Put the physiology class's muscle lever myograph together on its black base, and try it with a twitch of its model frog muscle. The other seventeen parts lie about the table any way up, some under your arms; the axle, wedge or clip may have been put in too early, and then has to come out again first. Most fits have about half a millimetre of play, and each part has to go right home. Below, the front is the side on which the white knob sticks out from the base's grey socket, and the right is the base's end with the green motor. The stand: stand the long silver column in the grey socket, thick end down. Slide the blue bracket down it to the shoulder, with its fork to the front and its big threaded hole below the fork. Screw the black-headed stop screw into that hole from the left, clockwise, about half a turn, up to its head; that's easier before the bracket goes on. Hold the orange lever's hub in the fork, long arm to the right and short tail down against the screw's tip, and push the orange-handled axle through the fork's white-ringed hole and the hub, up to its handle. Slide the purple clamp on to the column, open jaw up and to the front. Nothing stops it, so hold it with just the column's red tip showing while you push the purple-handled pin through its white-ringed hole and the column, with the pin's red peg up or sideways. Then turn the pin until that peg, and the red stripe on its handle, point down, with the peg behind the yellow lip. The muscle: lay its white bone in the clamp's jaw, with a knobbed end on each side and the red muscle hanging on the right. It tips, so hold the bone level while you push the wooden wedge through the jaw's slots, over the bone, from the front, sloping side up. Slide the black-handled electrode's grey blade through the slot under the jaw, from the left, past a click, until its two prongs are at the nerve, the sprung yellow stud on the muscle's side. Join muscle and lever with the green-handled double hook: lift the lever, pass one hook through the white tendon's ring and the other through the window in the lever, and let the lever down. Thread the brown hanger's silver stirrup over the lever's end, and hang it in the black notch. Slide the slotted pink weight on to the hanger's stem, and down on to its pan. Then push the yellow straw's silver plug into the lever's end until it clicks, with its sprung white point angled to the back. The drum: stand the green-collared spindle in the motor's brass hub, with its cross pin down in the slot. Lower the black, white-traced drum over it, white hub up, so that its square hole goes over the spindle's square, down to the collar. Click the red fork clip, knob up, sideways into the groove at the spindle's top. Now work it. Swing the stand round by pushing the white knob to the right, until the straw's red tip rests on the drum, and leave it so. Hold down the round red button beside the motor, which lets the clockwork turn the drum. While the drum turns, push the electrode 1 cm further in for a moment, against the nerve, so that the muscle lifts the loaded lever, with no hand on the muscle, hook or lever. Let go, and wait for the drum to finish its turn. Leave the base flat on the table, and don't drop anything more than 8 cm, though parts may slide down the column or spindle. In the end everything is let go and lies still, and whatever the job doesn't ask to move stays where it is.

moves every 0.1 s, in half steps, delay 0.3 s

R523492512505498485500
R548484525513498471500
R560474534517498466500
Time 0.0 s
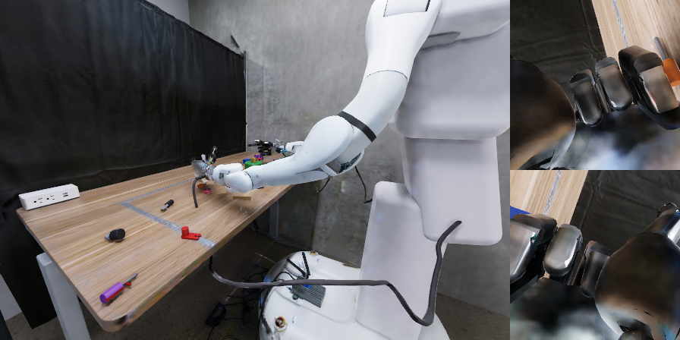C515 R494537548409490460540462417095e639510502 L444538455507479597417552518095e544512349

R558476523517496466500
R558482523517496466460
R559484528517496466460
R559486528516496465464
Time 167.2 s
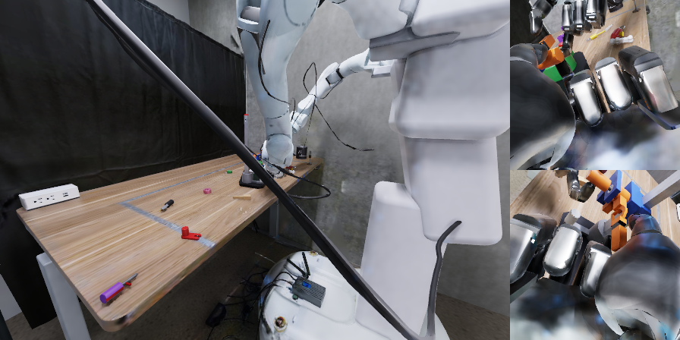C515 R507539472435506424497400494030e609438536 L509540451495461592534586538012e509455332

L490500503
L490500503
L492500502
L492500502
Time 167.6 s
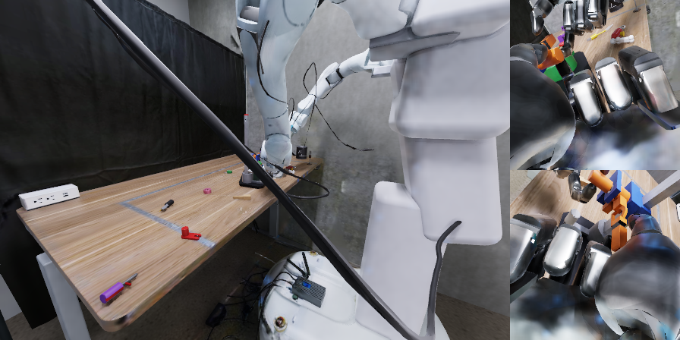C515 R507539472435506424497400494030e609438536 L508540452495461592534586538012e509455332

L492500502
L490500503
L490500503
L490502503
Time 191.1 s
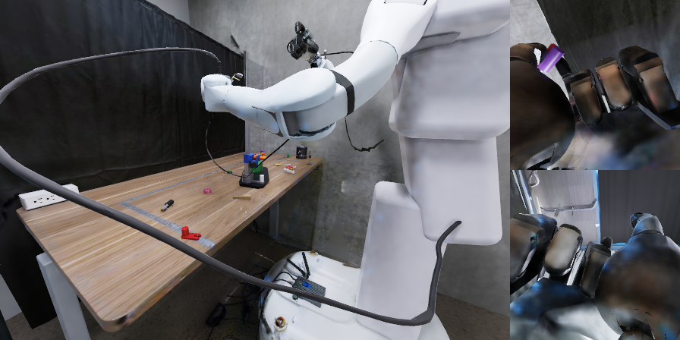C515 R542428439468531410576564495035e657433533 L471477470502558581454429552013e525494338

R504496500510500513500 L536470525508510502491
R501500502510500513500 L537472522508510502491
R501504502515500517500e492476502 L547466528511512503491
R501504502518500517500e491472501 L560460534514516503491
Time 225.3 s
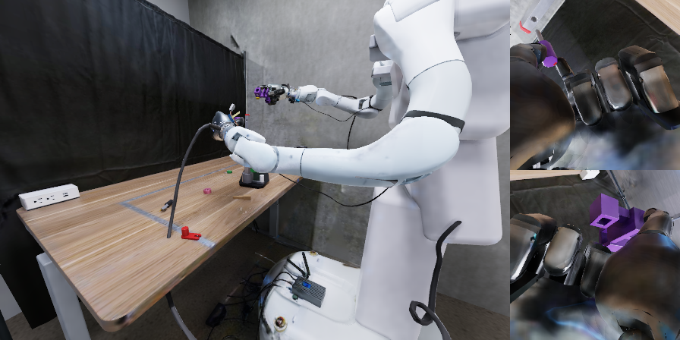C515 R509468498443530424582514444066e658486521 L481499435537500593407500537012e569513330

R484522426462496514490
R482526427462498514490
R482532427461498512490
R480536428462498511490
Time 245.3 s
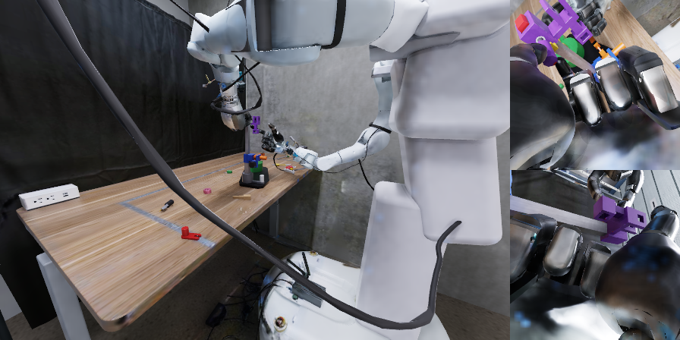C515 R505508461449450430583491445081e641521476 L485499446540510591504599488012e514466328

hold
hold
hold
hold
hold
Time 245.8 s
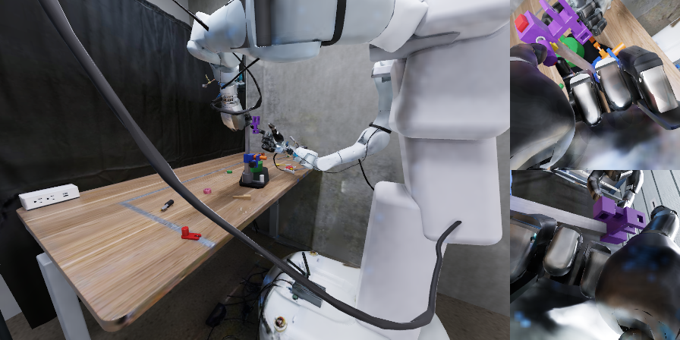C515 R505508461449450430583491445081e641521476 L485499446540510591503599488012e514465328

hold
hold
L500500500500500500523
L500500500500500500523
L500500500500500500517
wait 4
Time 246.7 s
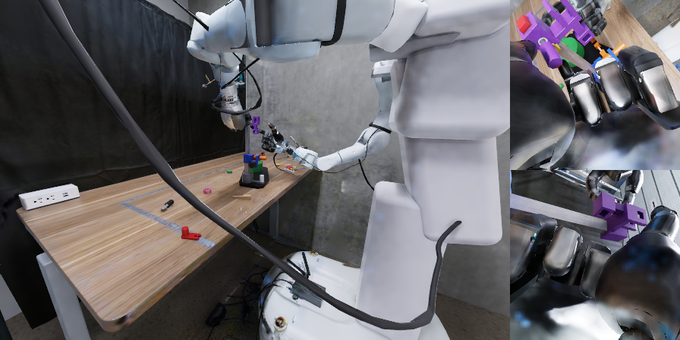C515 R505508461449450430583491445081e641521476 L485499446540510591504599488029e514465328

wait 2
L481500500
L468500498
L461502498
L476500498e491476501
L481500500e493470497
L482502497
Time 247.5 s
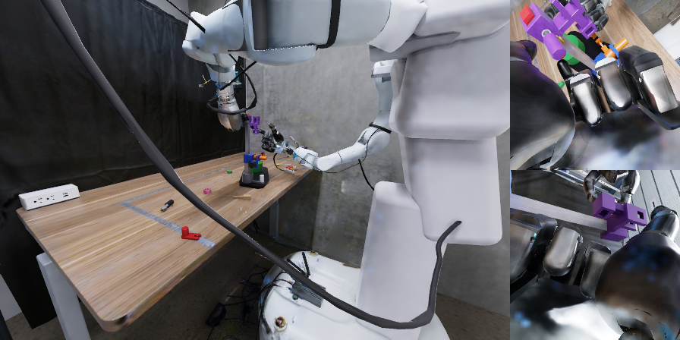C515 R505508461449450430583491445081e641521476 L481499446540510591503599488030e513464330

L483504499
L483502499
L483500499e495484503
L483500499e494482501
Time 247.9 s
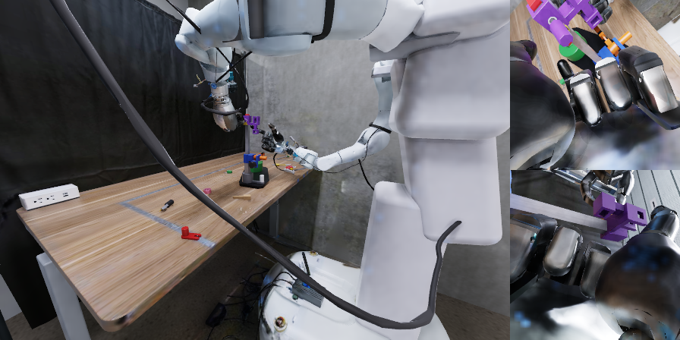C515 R505508461449450430583491445081e641521476 L478499446540510591503599488030e511461331

L483502499
L490504499
hold
hold
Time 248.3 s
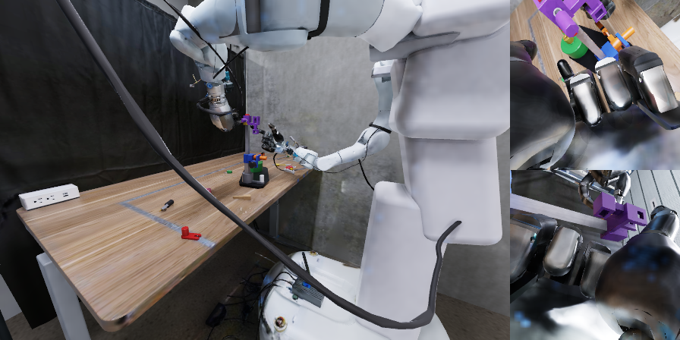C515 R505508461449450430583491445081e641521476 L474499446540510591503599488030e510460332

hold
R516478507515498502500
R533458515530494508500
R541444522536492513500
R542446515536490513500
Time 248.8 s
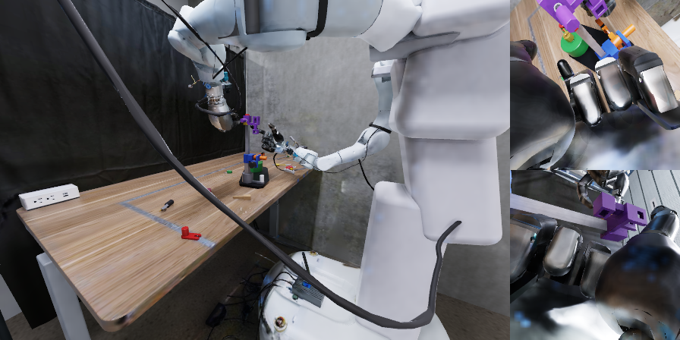C515 R508506461450454426584495446081e644520480 L474499446540510591503599488030e510460332

R542450508538490512460
R542454508538490512460
R543458502538490512478
R544462499536490513500
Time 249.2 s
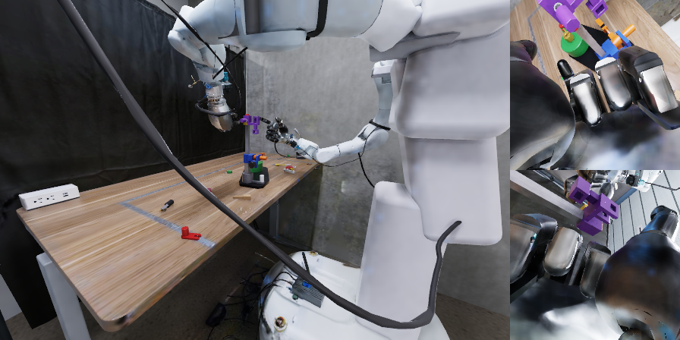C515 R515498464457469415587513452059e648516489 L474499446540510591503599488030e510460332

R544466495536490513500
R543470493538490512500
R542474489538490512500
R541478487538490512500
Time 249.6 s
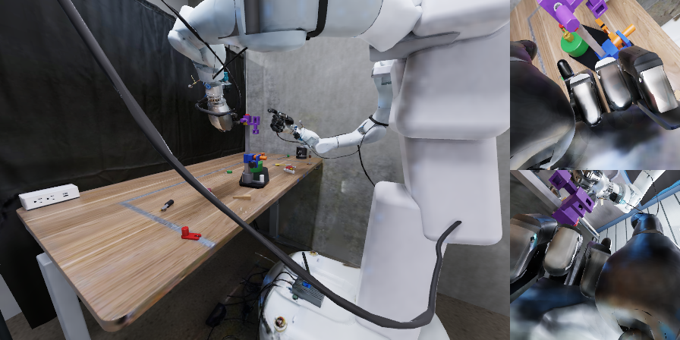C515 R524491464465489407588531463037e652510499 L474499446540510591503599488030e510460332

R539484484538490512500
R538486482538490512500
R536490478536490513500
R534494475536490513500
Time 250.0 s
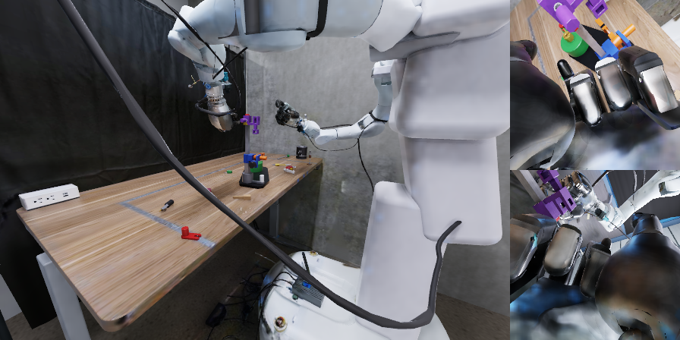C515 R532488462472511405587545480037e655504507 L474499446540510591503599488030e510460332

R532500472538490512500
R530504473538490512500
R526508470538490512500
R523512468537490511500
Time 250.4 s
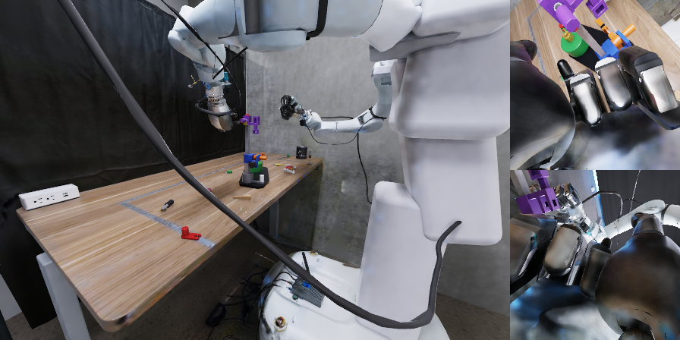C515 R539488457476533409584555498037e657499512 L474499446540510591503599488030e510460332

R519514465537490511500
R514518466536490513500
R511524463536490513500
R508528463538490512500
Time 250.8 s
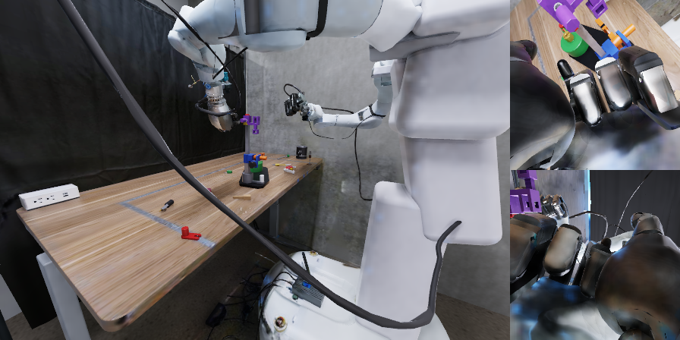C515 R544491450479554418579559519037e657495515 L474499446540510591503599488030e510460332

R501532460537490511500
R496536458535490512500
R490540457535488512500
R488544456535488512500
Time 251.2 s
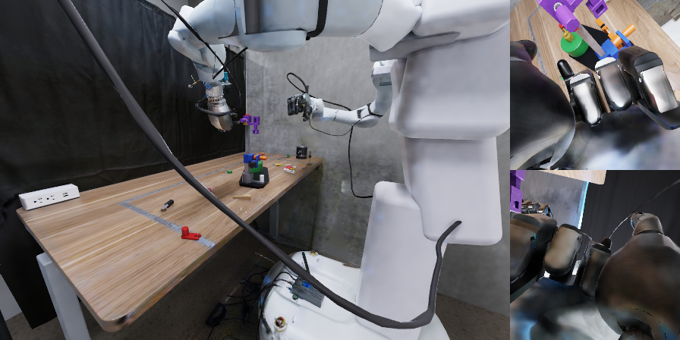C515 R545497444479572434572557539037e653495517 L474499446540510591503599488030e510460332

R480548456535490512500
R477550453535490512500
R484530470521494508500
R482530471519494508500
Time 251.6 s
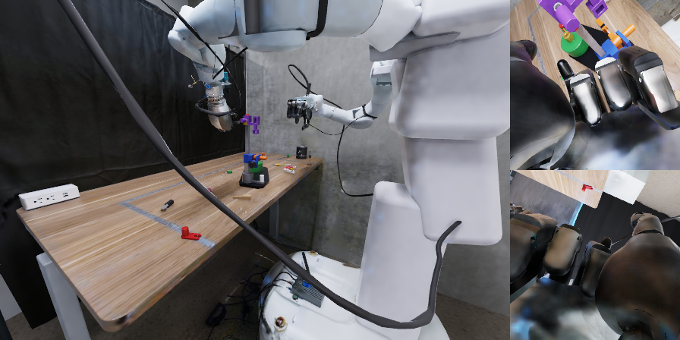C515 R542507436477585452564550558037e645497517 L474499446540510591503599488030e510460332

R470546469526492508500
R474538469522492505500
R474540472520494507500
R465550472524494509500
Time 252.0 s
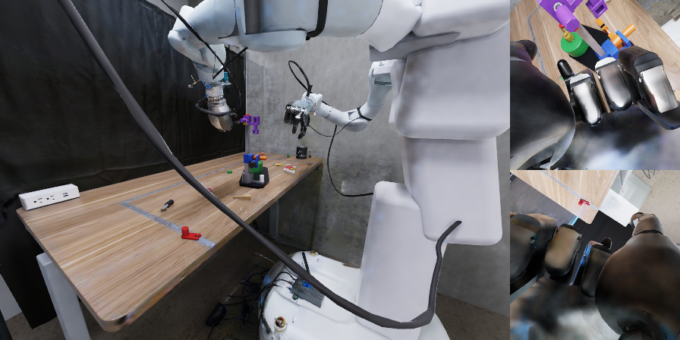C515 R538515430473590467559543569037e637500514 L474499446540510591503599488030e510460332

R465550469525492506500
R464548471522492505500
R459550471523492507500
R457554472523494507500
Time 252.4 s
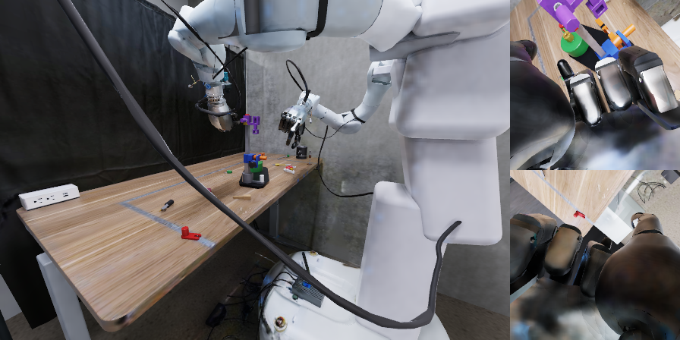C515 R531524425470593480554534577037e626504510 L474499446540510591503599488030e510460332

R474534480514496503500
R474534483514496503500
R459544483519494505500
R455552476522494505500
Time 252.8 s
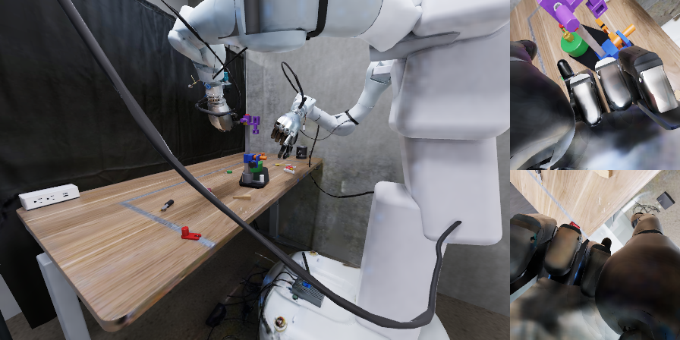C515 R524533420467594491549525583037e615505505 L474499446540510591503599488030e510460332

R471534483514496503500
R471534483511496503500
R456544485515496505500
R454548481517494506500
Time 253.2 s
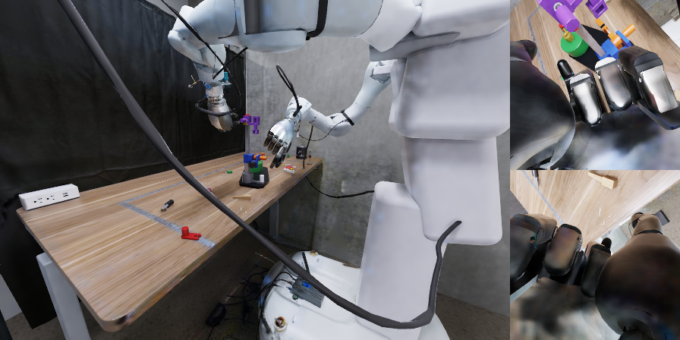C515 R516542417464593502546516587037e607505501 L474499446540510591503599488030e510460332

R470534485513496502500
R475528489510496501500
R473526493511498503500
R474524492509498504500
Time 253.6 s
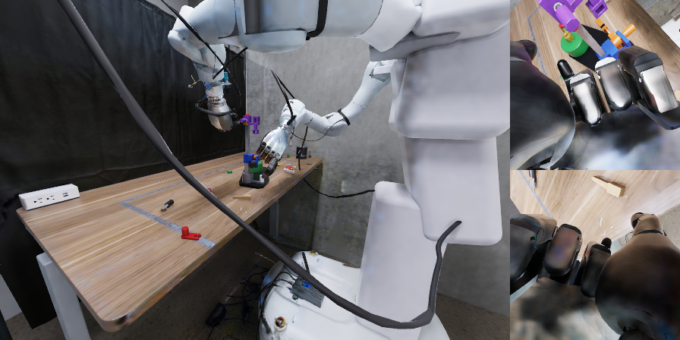C515 R508549414461592509543510590037e600504496 L474499446540510591503599488030e510460332

R480520491507498503500
R483516494505498501500
R485512495
R485508495504498502500
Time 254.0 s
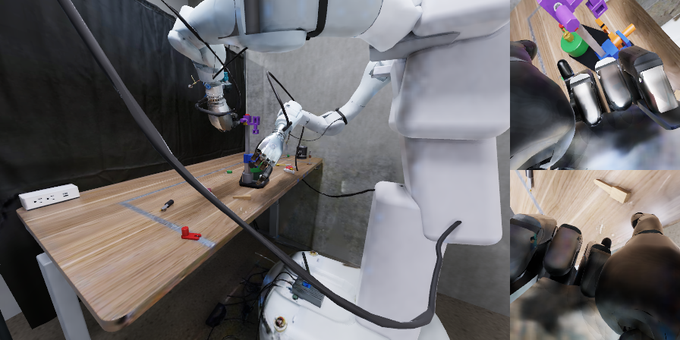C515 R504554412459590514542505591037e596503493 L474499446540510591503599488030e510460332

R488510496
R488508496504500502500
R488510496505500501500
R491506496
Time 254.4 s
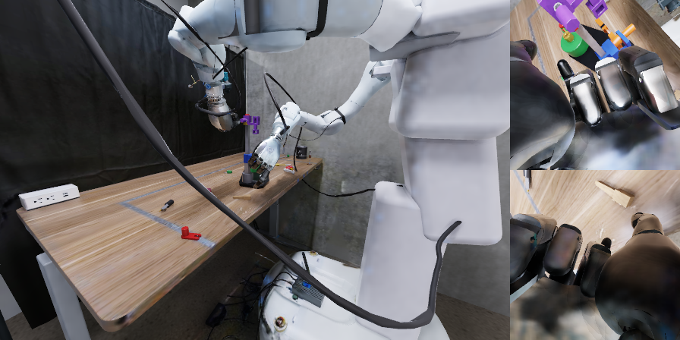C515 R501556412458589516541503591037e594502492 L474499446540510591503599488030e510460332

R496502500
hold
hold
hold
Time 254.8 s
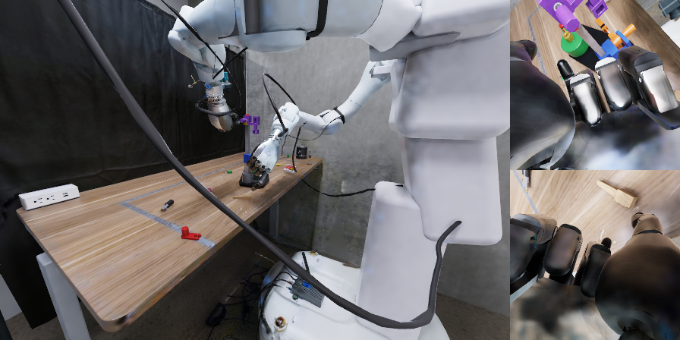C515 R500558411458589518541501591037e592502491 L474499446540510591503599488030e510460332

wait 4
R490508506
R478520513498500501500
R474526518
R475528517498502501500
R486518511
R491520508
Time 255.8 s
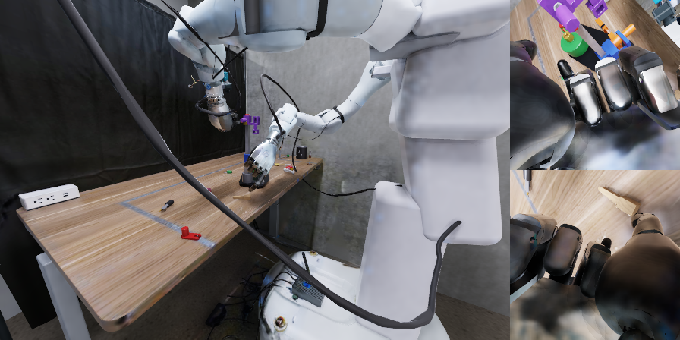C515 R496561413457589517541502591037e591501491 L474499446540510591503599488030e510460332

R490520503
R490522506
R494512501
R496510500
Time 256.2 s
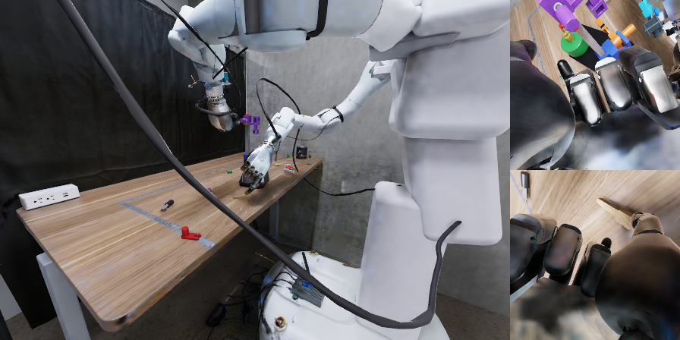C515 R494565415456588517542503591037e591501491 L474499446540510591503599488030e510460332

R495512499
R496514500
R497516502
R496514500
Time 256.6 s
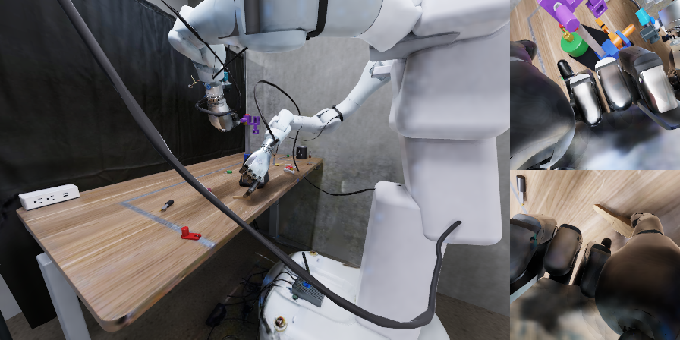C515 R492567416456588517541503591037e590500491 L474499446540510591503599488030e510460332

R497510499
R499504498
hold
hold
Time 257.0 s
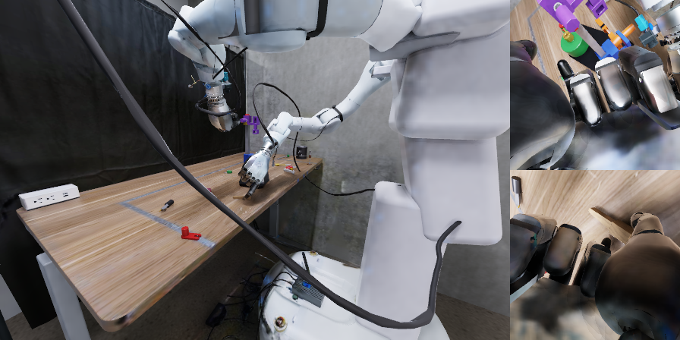C515 R492570416457588517542503591037e590500490 L474499446540510591503599488030e510460332

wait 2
R499506498498500501486
R499512498498500501486
R503512501
R504508502
hold
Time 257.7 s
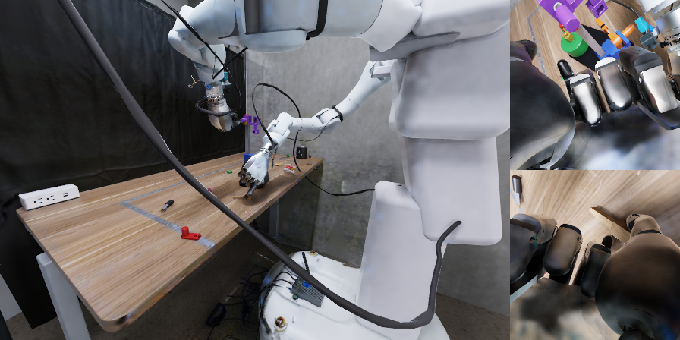C515 R491570416456588516541504591021e590500490 L474499446540510591503599488030e510460332

hold
R501502502502500499479
R501502502502500499479
R501502502500500500490
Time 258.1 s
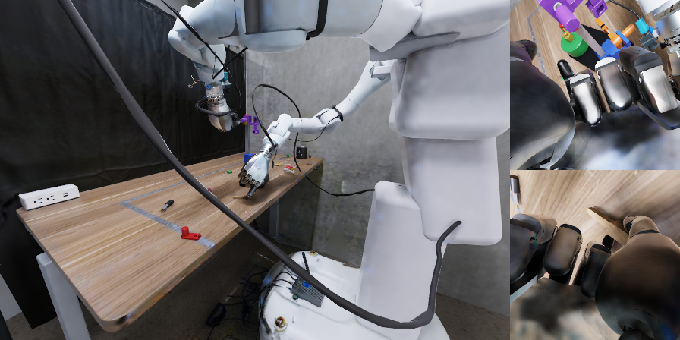C515 R491571416456588516541504591021e590500490 L474499446540510591503599488030e510460332

R503502501500500500490
R502500499500500500490
R502500499
hold
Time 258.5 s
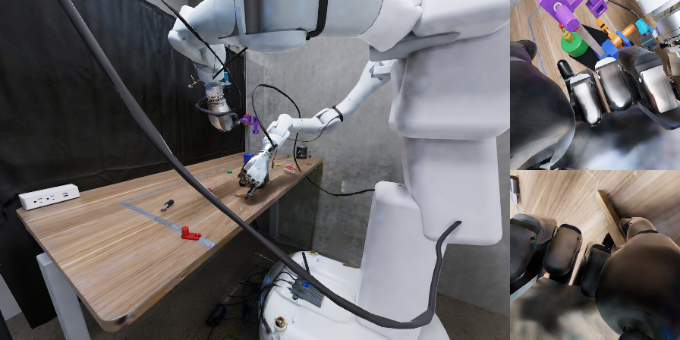C515 R491571416456588516541504591013e590500490 L474499446540510591503599488030e510460332

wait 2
R504454500496502498490 L500468512514508503500
R509408499492504495490 L501436525526514508500
R512376497481508492490 L501418529533516508500
R520374502475514489490 L500422531534516510500e499504505
R520396507477514488490 L501438525530514508500e499494498
R516414504478512490490 L503454521523512507500
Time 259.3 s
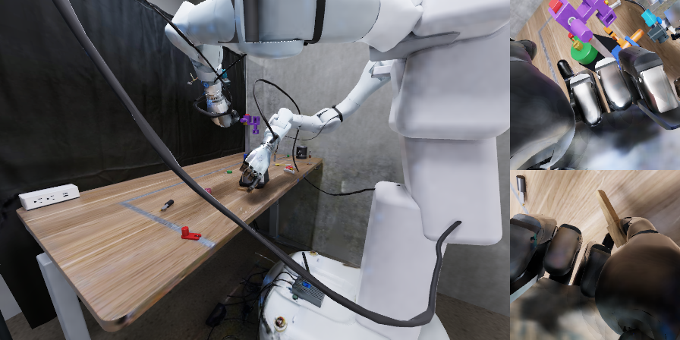C515 R495558415461591512544507590013e591500493 L475490450547500588498600501030e509462334

R514422503480512491490 L505466520519512505500
R508448505487508494490 L504476514514508503500
R505446504487508494490 L501478513514508503500e499480494
R510438508483512491490 L500478516517510506500e498478492
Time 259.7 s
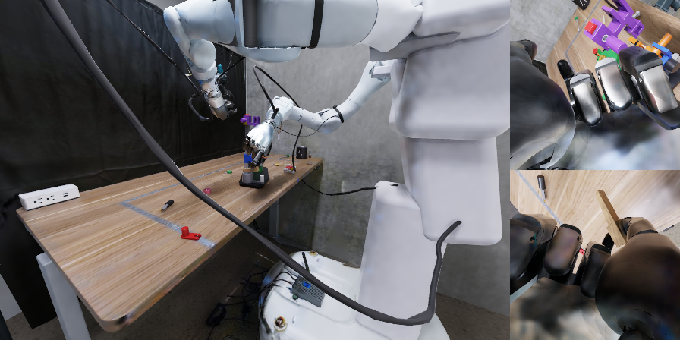C515 R500539416470596500553516583013e593500496 L475480455556486582494598521030e509462335

R510422508479514489490 L504478519519512508500
R509422511479512489490 L505484520520512507500
R506422510478512490490 L502480522522512505500
R504428511480514491490 L502486520519512505500
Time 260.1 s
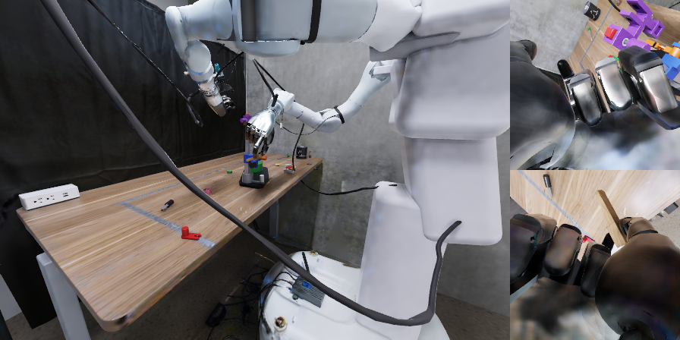C515 R502529416477597492560520578013e594500497 L475475457562480576492595531030e508461335

R504428514479514489490 L502490520522512505500
R505426516477514488490 L499488522523512507500
R501434518479514489490 L500496519519510505500
R501434518479514489490 L501500521519512505500
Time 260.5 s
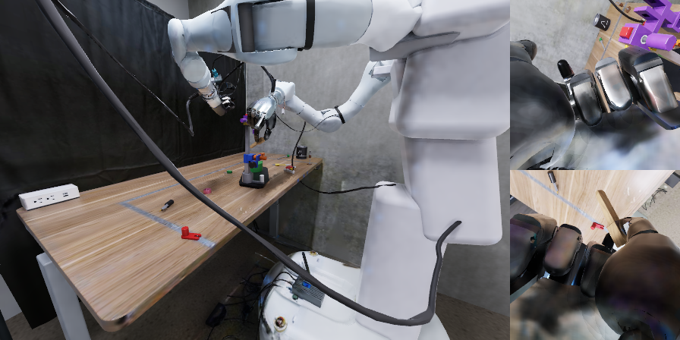C515 R504514418484597480568526569013e596500499 L475471462569472566491588547030e507464339

R500428519477514488490 L499500522523514507500
R497440518480512491490 L498502520519510505500
R496442521479512489490 L496508521521510504500
R498434524476514484490e506488522 L497510523525512506500
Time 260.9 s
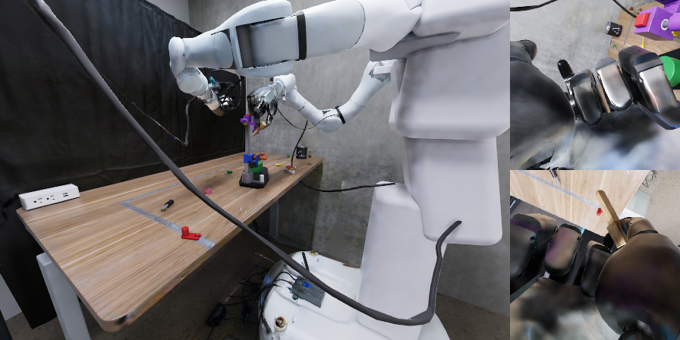C515 R505501421490594466576529558013e597500501 L476470466577466554492579561030e506468345

R496444524482512490490e505484527 L500514519519510505500
R492446526480512491490 L508508521516508504500
R493436527474514488490 L522502529517510506500
R492452526480512491490 L522502524512508504500
